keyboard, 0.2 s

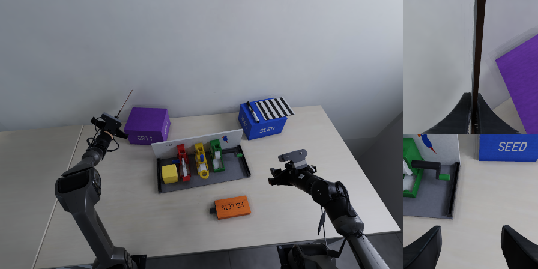R 266 668 357, -19 70 68, 96 1 26, 58. L -426 700 647, 0 22 98, 79 59 -13, 4. Camera 874, -2 79 62, 100 3 0

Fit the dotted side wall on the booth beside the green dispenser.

L> d18 r51 s3 i5 e2 j2 x4
